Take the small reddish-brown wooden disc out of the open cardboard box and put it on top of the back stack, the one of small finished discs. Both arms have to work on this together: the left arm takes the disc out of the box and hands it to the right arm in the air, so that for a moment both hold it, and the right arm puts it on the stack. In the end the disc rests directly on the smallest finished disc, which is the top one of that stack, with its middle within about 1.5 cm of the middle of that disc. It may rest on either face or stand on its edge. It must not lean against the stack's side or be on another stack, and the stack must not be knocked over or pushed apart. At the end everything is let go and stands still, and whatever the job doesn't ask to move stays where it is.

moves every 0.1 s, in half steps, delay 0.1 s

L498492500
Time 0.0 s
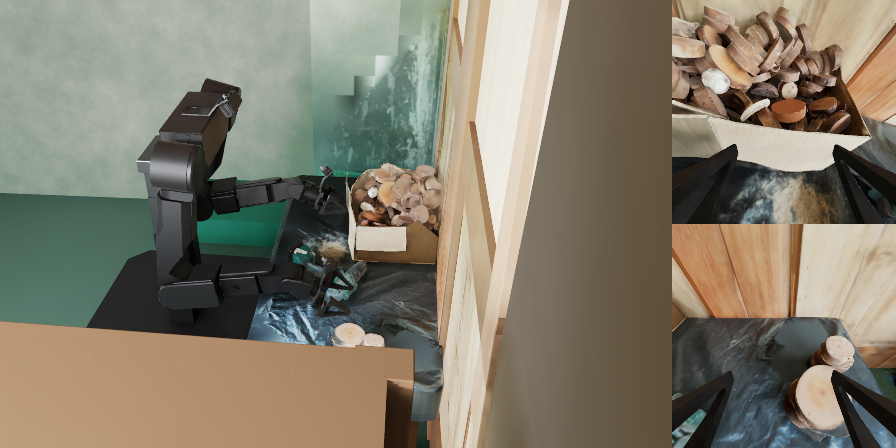C535 R510796580592539491491500400099e389790581 L508793694593535491501471404099e387789707

R500504504 L498486498
R500502504 L498464498500506502500
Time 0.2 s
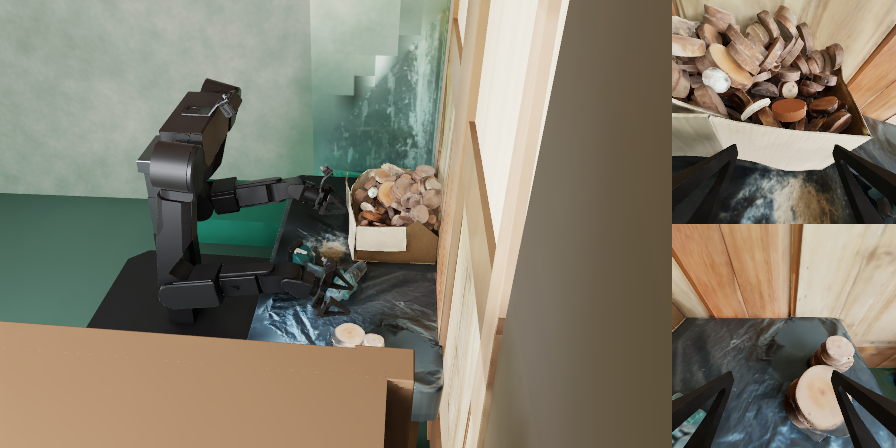C535 R510796580592539491491500400099e389790581 L507792694593536491502471404099e387789707

L500448500502510504500e518500540
L508432501507526507500e547496581
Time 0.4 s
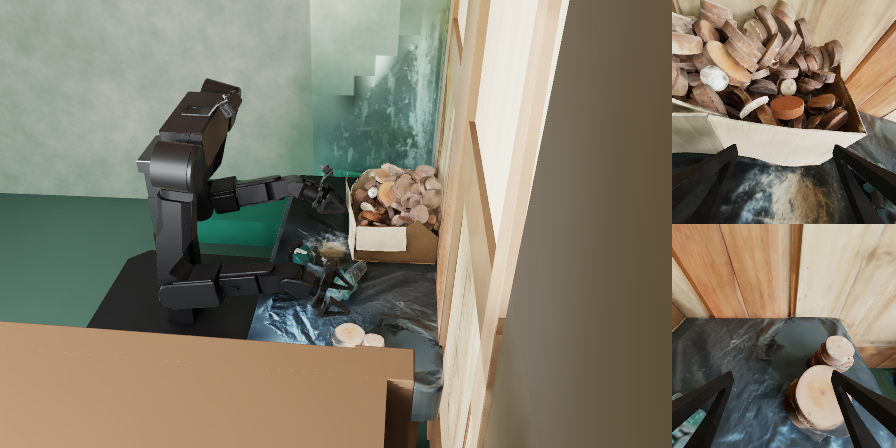C535 R510796580592539491491500400099e389790581 L506791694591541489502471404099e388789710

L518424496514544515500
L534420502516548514500
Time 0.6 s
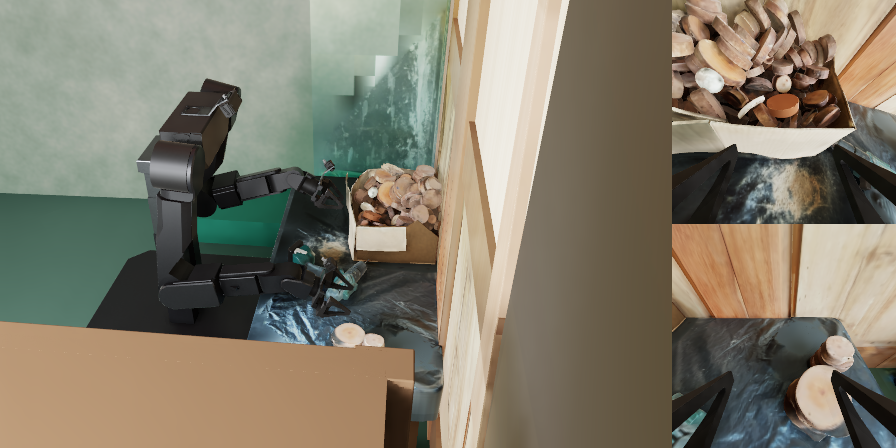C535 R510796580592539491491500400099e389790581 L506788694586548480493472404099e391788716

L542426501516548514500
L551444506516546516494
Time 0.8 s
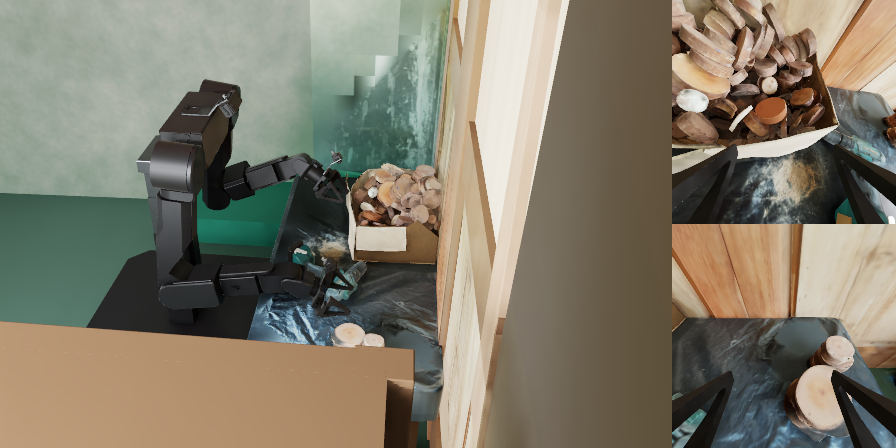C535 R510796580592539491491500400099e389790581 L508781693577555467477474406099e402787727

L557458506516546518494
L561484505517546524495
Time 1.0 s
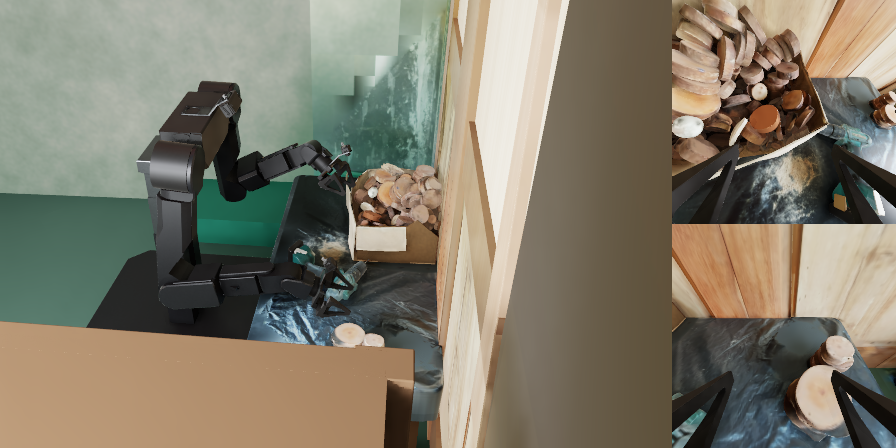C535 R510796580592539491491500400099e389790581 L512775692566561457463477410095e414783736

L563496507517546526500
L565510509517544526500e628404583
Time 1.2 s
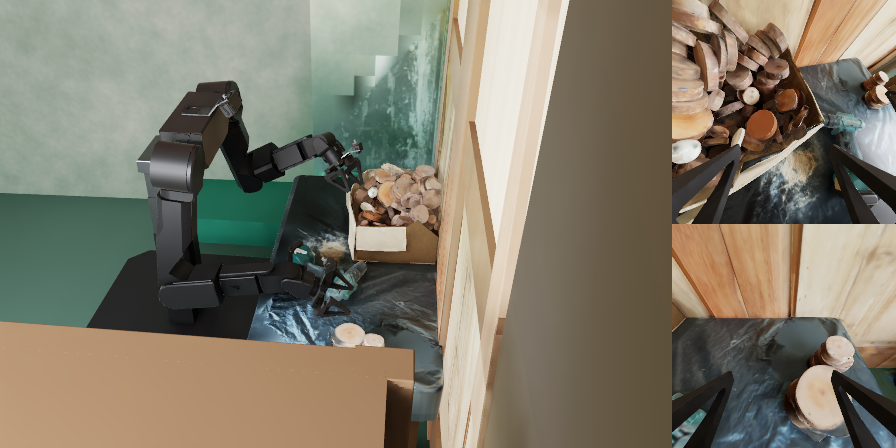C535 R510796580592539491491500400099e389790581 L518773691548570448446477419092e430776745

L565518509515544529500e623394575
L557538520523546530500
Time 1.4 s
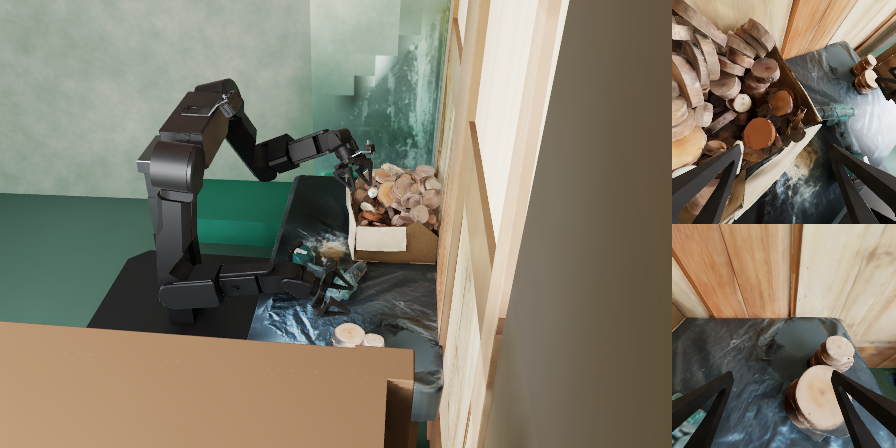C535 R510796580592539491491500400099e389790581 L522773690537574444437475426092e439769749

L558542514517542530500
L545554503514542533495e604424493
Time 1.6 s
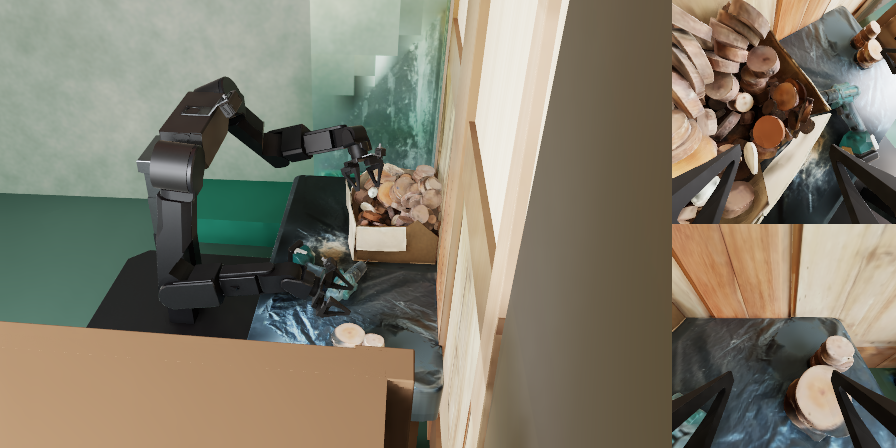C535 R510796580592539491491500400099e389790581 L527777692516582445425474439092e453759753

L538558502514540533495e608406492
L525560511520542532495
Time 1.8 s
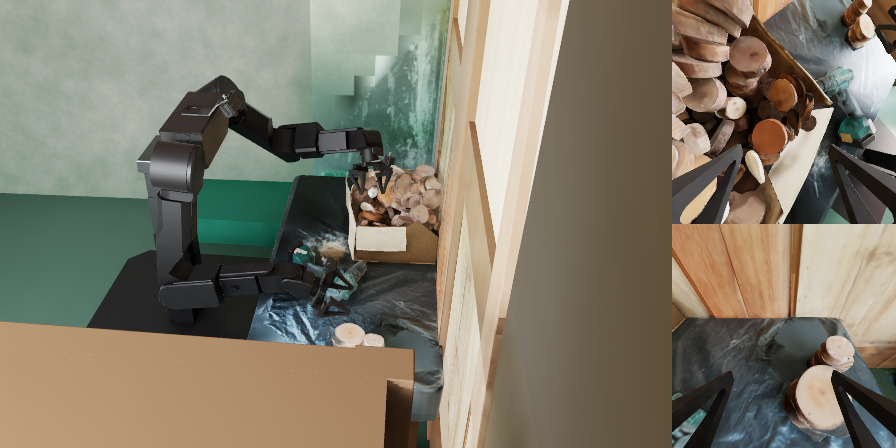C535 R510796580592539491491500400099e389790581 L530781688497584445418467453087e463751751

L519554528521540530500
L515542529519528522500
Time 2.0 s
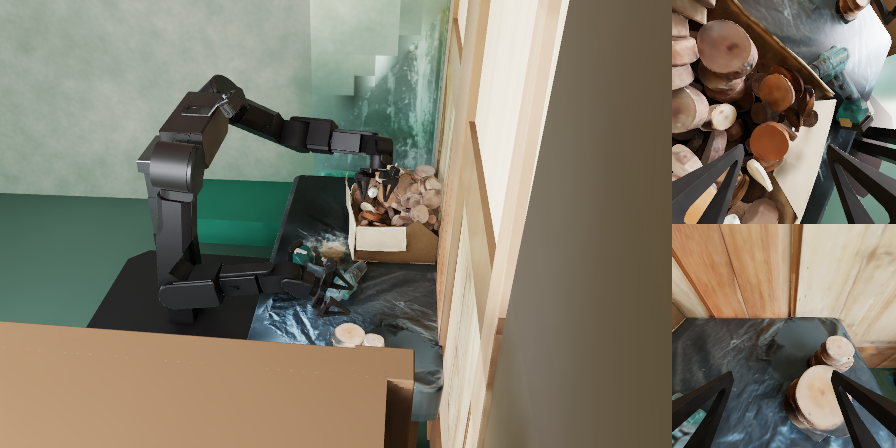C535 R510796580592539491491500400099e389790581 L530785688485585449415463463086e471743750

L511532525516516516500
L505516510507506509500
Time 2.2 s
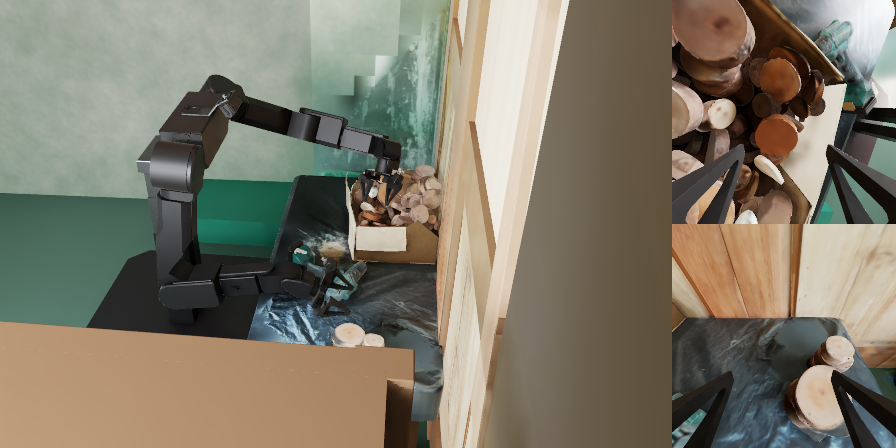C535 R510796580592539491491500400099e389790581 L531788692473586457415458469085e478734747

L504510502504502504500e517480488
L503500492e511490491
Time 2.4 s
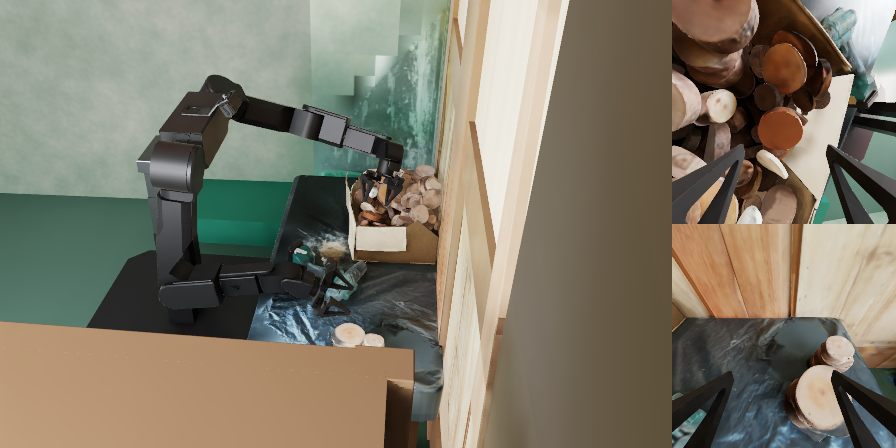C535 R510796580592539491491500400099e389790581 L531790693472587459415457469085e480732746

L503496494
L506494495
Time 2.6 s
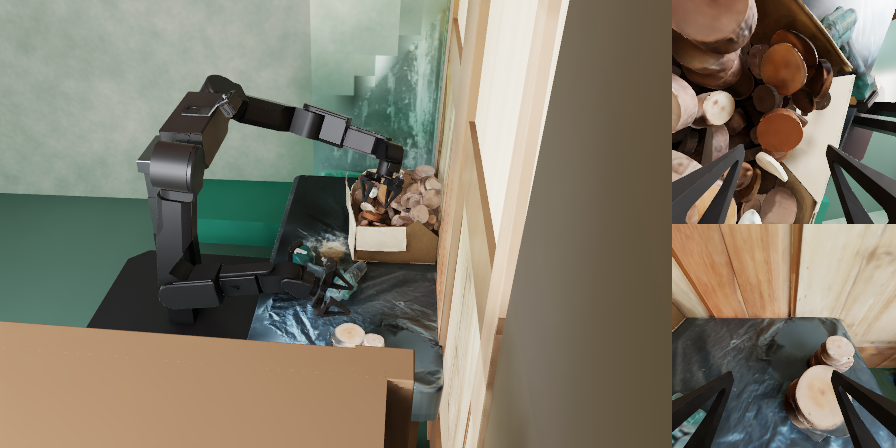C535 R510796580592539491491500400099e389790581 L531790693471586459415457469085e480732746

L506494495
L506496495
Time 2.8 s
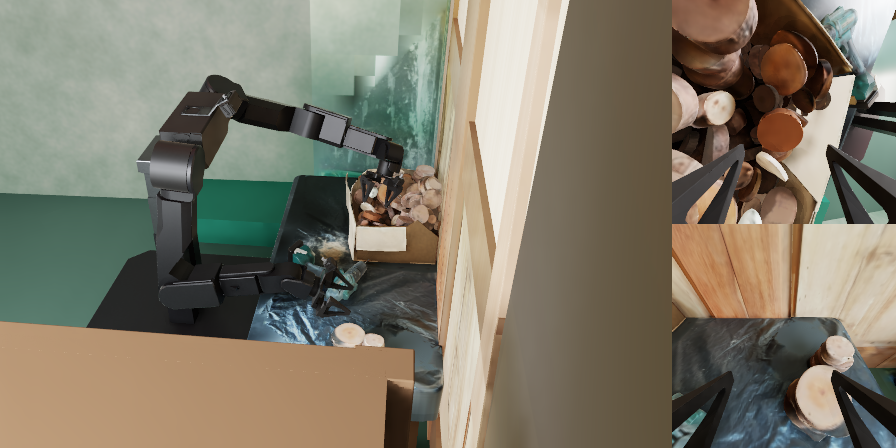C535 R510796580592539491491500400099e389790581 L532790693472587459415457469085e481731746

L501498494
L499500494
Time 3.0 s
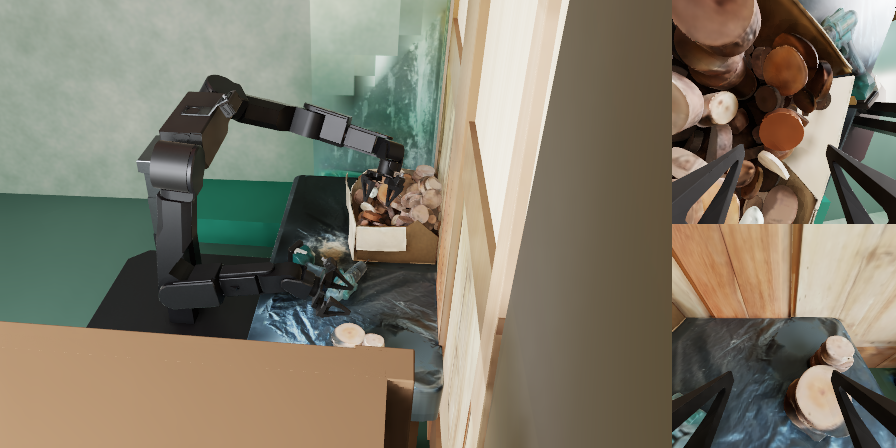C535 R510796580592539491491500400099e389790581 L532790693472587459415458469085e481731746

L498500496
hold
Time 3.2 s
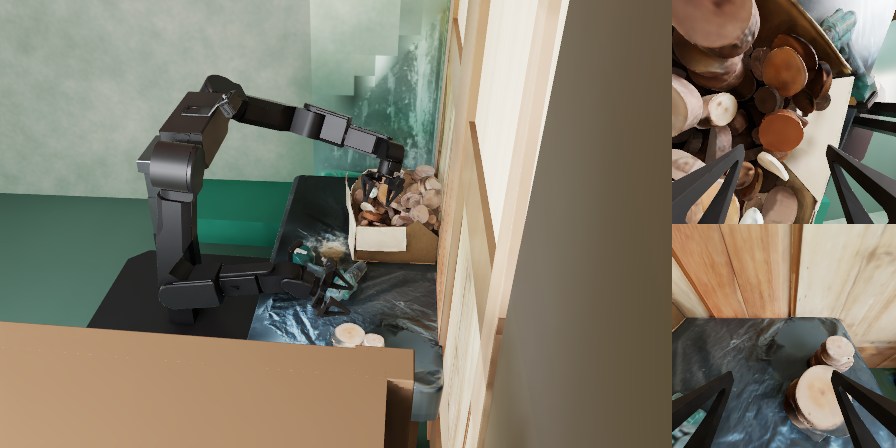C535 R510796580592539491491500400099e389790581 L532790693472587459415457469085e481731746

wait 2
L494522497500500502500
L490538497
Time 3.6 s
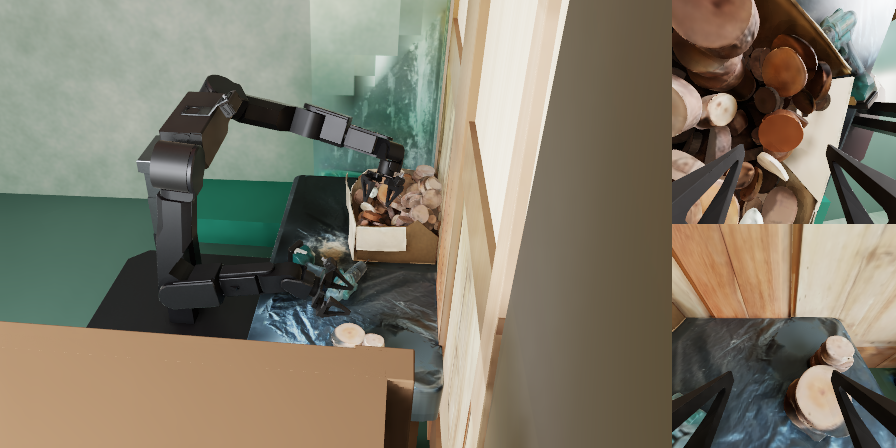C535 R510796580592539491491500400099e389790581 L532790692472586458415457469085e481731745

L486550498500500504500
L482550504501500506500e509496489
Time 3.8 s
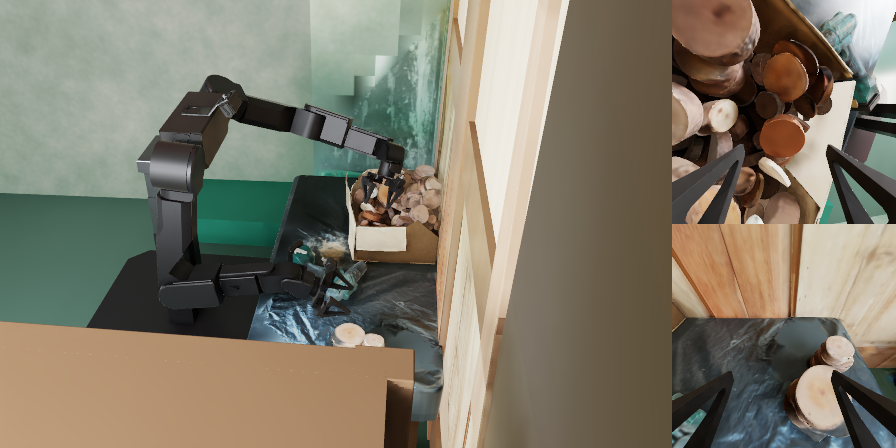C535 R510796580592539491491500400099e389790581 L533791691473586457414458470085e481732745

L483542508503500508500e511484493
L488530515507500505500
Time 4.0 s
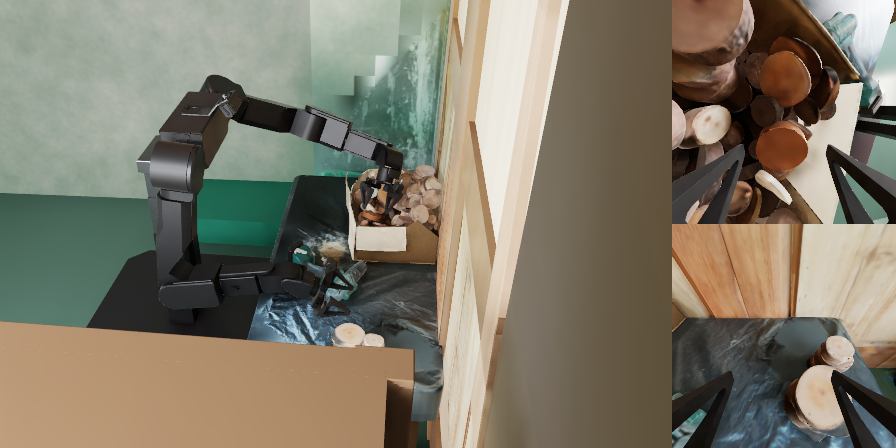C535 R510796580592539491491500400099e389790581 L530797690470585457415455471085e482732743

L509506507
L502510504
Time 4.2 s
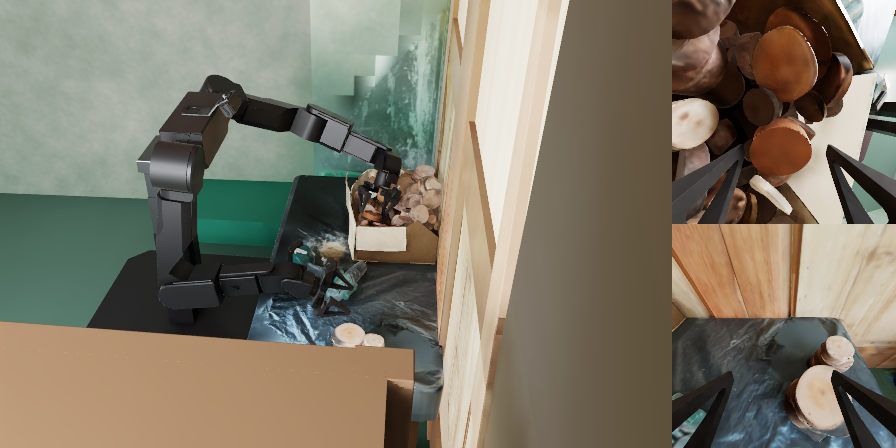C535 R510796580592539491491500400099e389790581 L529798690469585457416455471085e483731743

L496516502e510484495
L494520501e511482493
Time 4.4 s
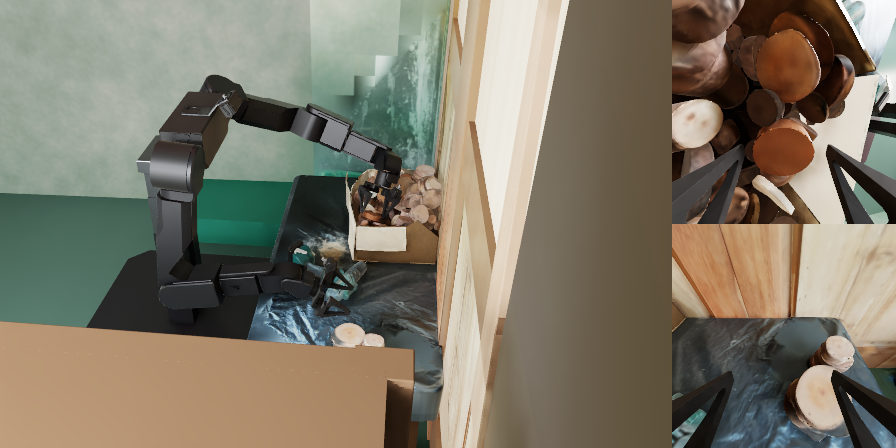C535 R510796580592539491491500400099e389790581 L529799689470585456416455471085e483731742

L495516509506502501500
L501510508
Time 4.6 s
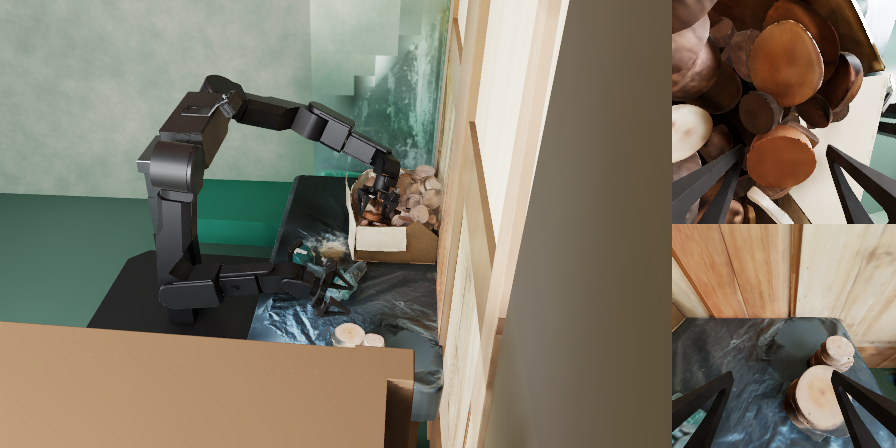C535 R510796580592539491491500400099e389790581 L528801689469585457416455471085e484729742

L499508506
L498508504
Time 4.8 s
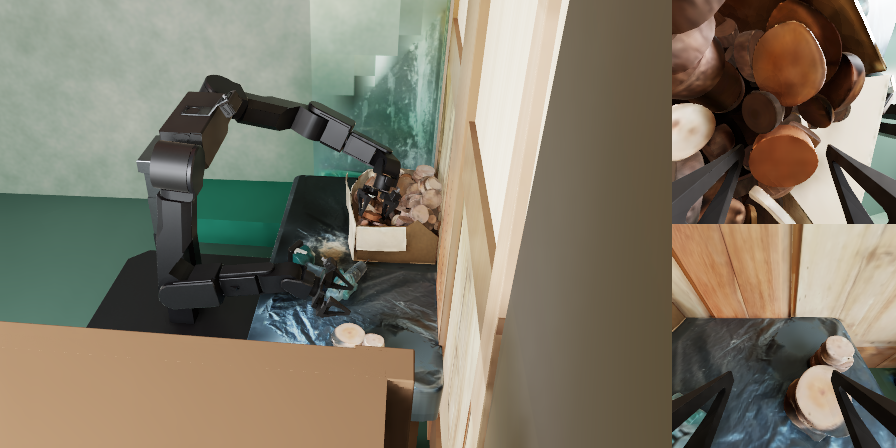C535 R510796580592539491491500400099e389790581 L528801689470585457416455470085e484729742

L498506504
L498508504
L498508504
L499508506
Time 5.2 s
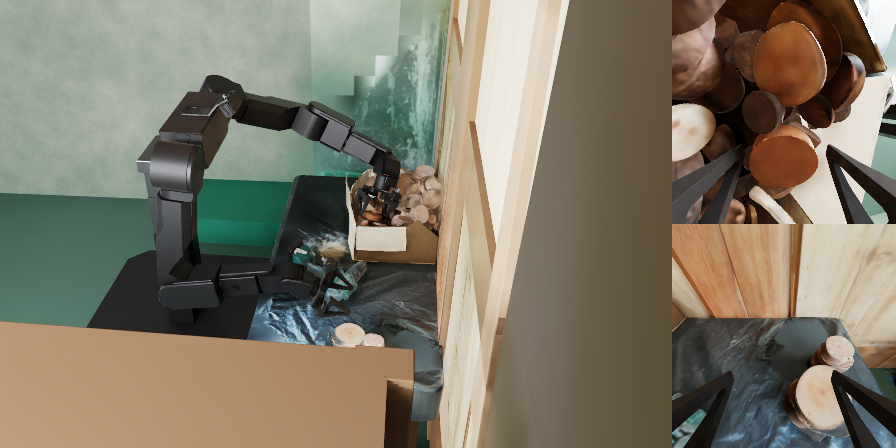C535 R510796580592539491491500400099e389790581 L529802689470585457416455470085e484729742

L498504504
L496504504
